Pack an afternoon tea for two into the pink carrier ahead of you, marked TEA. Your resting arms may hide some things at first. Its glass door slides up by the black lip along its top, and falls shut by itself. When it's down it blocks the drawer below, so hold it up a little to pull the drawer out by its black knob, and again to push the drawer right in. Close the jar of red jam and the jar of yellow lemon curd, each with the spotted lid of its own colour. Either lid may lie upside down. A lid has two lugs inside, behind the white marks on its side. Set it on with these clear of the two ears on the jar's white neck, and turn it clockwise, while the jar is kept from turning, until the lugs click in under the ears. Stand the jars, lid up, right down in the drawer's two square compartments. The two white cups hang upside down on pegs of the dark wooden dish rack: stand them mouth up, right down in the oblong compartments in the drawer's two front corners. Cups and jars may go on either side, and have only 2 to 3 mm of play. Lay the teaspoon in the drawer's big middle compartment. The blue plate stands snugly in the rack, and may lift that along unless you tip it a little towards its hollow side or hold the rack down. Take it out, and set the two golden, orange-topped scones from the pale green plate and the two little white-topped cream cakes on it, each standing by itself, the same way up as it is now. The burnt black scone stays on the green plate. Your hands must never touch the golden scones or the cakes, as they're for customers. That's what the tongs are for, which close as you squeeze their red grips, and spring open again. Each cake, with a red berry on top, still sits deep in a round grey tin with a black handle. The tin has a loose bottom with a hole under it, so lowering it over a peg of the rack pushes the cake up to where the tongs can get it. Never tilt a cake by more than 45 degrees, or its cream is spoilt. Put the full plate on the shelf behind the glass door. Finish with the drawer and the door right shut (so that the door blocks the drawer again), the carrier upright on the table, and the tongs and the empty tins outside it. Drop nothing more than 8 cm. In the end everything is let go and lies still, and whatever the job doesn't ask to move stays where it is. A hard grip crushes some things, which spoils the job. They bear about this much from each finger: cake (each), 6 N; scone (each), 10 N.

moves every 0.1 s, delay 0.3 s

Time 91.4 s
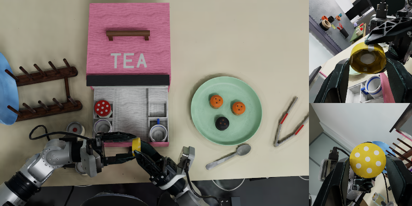C574 R488694281433461563509581559041e548702215 L489696279600503507504557418041e413695241

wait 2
L500500499500500501519
L500500499500500501519
L500500500500500500515
L499502503
L499503503
L499502502
L499501501
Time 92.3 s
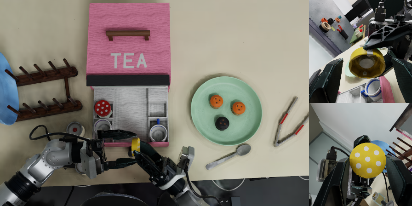C574 R488694281432462563509581558041e548702215 L490695278600503506503557418058e413695241

hold
hold
L495500500
L491500499
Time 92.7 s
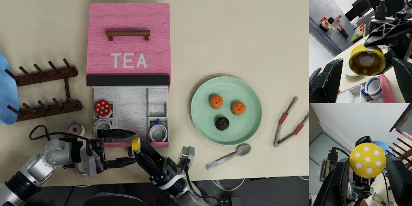C574 R488694281432462563509581558041e548702215 L489696279600503507504557418058e413694241

L480499498
L472498497500499499500
L462500496501493497500
L457502496502487494500
L450507495503477493500
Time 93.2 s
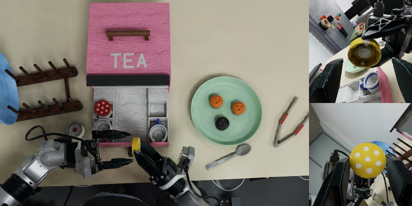C574 R488694281433461563509581559041e548702215 L485697278600504507503556418058e411693238

L445510495504471493500
L445515493501467498500
L447515494497465500500
L449516494492466502500
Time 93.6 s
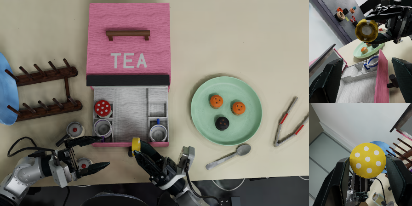C574 R488694281433461563509581559041e548702215 L469700277596499528524553419058e408689226

L450516495489467502500
L450516494485468499500e513483466
L449518492482468496500e513482470
L447518488481468491500
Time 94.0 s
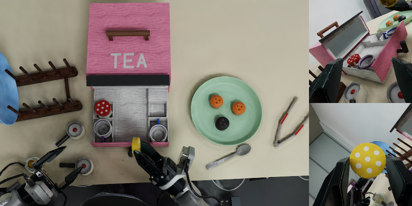C574 R488694281433461563509581559041e548702215 L450707275575503566557547433058e410685208

L447521484480469488500
L454527481480472485500
L461533479480475482500
L475532480483482484500
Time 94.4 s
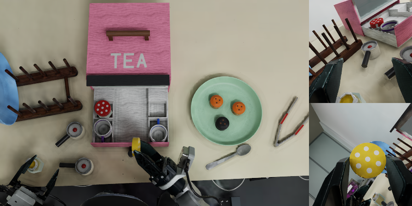C574 R488694281433461563509581559041e548702215 L432714272546518587581531450058e414679198

L485528482486488487500
L493518487491494493500
L497510491495497497500
L499505494497499499500
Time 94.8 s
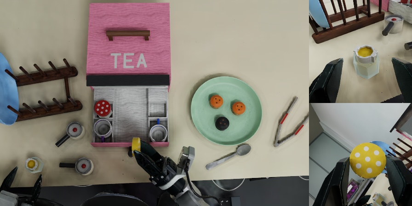C574 R488694281433461563509581559041e548702215 L420722268527529592595507470058e415676196

L500504494
L500504495
L500504495
L500503496
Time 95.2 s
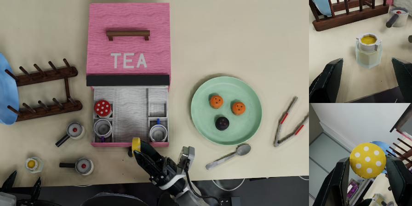C574 R488694281433461563509581559041e548702215 L419725266525532591596502473058e415676196

L500502497
L500501498
hold
hold
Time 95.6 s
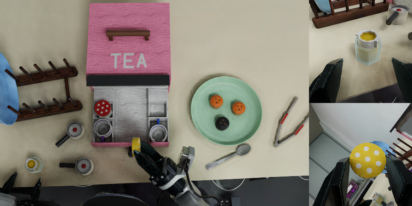C574 R488694281433461563509581559041e548702215 L419726265525534591596501473058e415676196

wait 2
L501502505
L502504509
L504507516
L505508519
L506508518
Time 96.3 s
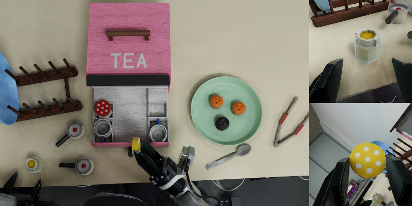C574 R488694281433461563509581559041e548702215 L419726265525534591596501473058e415676196

L506507515
L505505510
L504502506
L503501503501500501460
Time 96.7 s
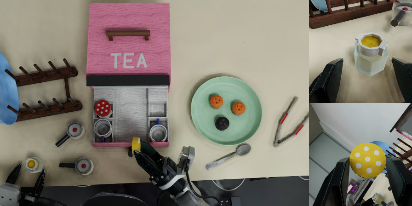C574 R488694281433461563509581559041e548702215 L420729272524534591597500474058e414680199

L502500502501500501460
L502499502501501500460
L502499502501501501465
L501499502501501501465
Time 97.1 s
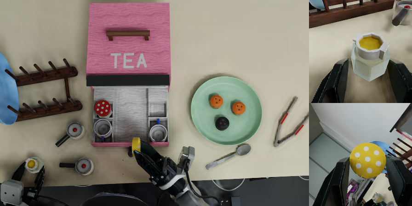C574 R488694281433461563509581559041e548702215 L421730273524535591597500474044e414681200

L501499502501501501465
hold
hold
hold
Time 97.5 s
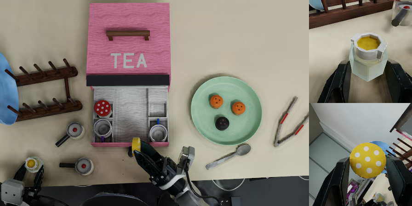C574 R488694281433461563509581559041e548702215 L421730274524534591597501474037e414681200

hold
R498499501504497498490 L500494500
R497498501508495495490 L500490500
R494497502515490488490 L503480502501501499490
R491497502521486482490 L505473506502502499490
R490499503526483478490 L518472514504508498490
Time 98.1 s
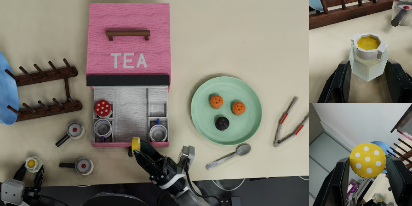C574 R488693281431460561508579561041e548701217 L421729273525535591596501473037e413681200

R490502504527483477490 L530474522506515498490
R491506506527483475490 L545477529508523499490
R492508508527482475490 L555479531508528500490
R494510509526482474490 L562481529507531502490
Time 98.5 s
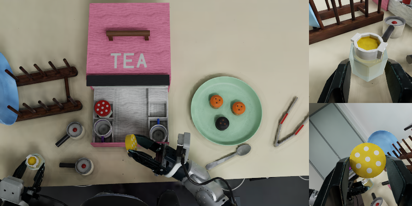C574 R485692282414464537510558581041e552699228 L425722276532532589594502466037e411676202

R494512510525482473490 L564483526505532503490
R496512511525482473490 L562487521503530505490
R497511512525482473490 L559491518501529507490
R498510514524483472490 L555499512498526509490
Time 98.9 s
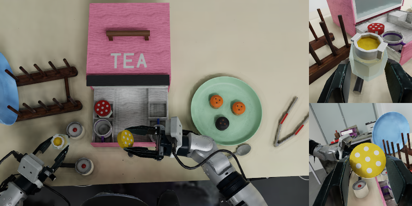C574 R481693284402482510504530595041e554695241 L442714286556524579580508441037e407679211

R498509515523483471490 L552504509496524510490
R498508515522484471490 L546512503494520510490
R499508515522485472490 L540515500494517510490
R500509514518488477490 L526516498495511508490
